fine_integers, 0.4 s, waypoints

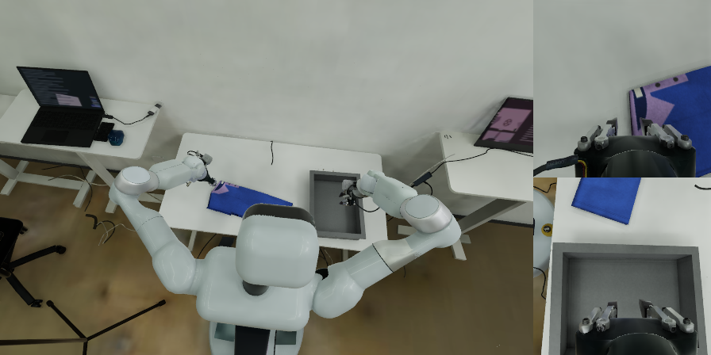R 470 -345 202, 17 20 -96, 99 0 17, 34. L 555 304 57, 23 -13 -96, -47 -88 1, 35. Camera -128 -29 1466, 47 3 -88, 11 -99 2
46994,-34468,20211,-21713,-22002,-4134,3425,55539,30413,5660,29577,-7300,3946,3462

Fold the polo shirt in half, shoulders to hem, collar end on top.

46993,-34459,20206,-21713,-21997,-4143,3448,54286,29640,2905,29984,-6211,4024,3508
